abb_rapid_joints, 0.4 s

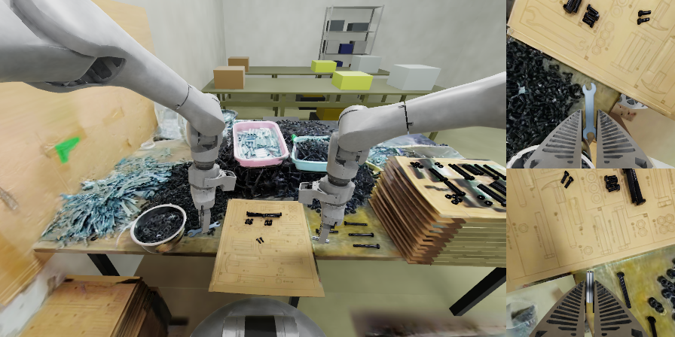R joints 35 -44 -123 -107 66 -63 25, 317 -205 52, 0 -1 -100, 95 -32 0, 13. L joints -45 12 146 -82 -92 53 -30, 356 188 67, -7 13 -99, -91 -42 1, 24. Base. Camera -116 23 614, 83 -1 -55, -1 -100 0
T_ROB_R: MoveAbsJ [34.5,-43.9,-123.5,-106.9,66.5,-62.6,24.5], vmax, fine, tool0;
T_ROB_R: g_MoveTo 12.7;
T_ROB_L: MoveAbsJ [-44.6,11.5,145.8,-82.0,-91.5,52.6,-29.7], vmax, fine, tool0;
T_ROB_L: g_MoveTo 23.7;
Set_base [0.0,0.0,0.0];

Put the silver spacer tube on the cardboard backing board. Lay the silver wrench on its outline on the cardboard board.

T_ROB_R: MoveAbsJ [33.9,-40.1,-122.2,-105.3,67.1,-62.7,24.7], vmax, fine, tool0;
T_ROB_R: g_MoveTo 0.0;
T_ROB_L: MoveAbsJ [-45.3,8.9,146.8,-83.5,-76.4,43.2,-38.7], vmax, fine, tool0;
T_ROB_L: g_MoveTo 0.0;
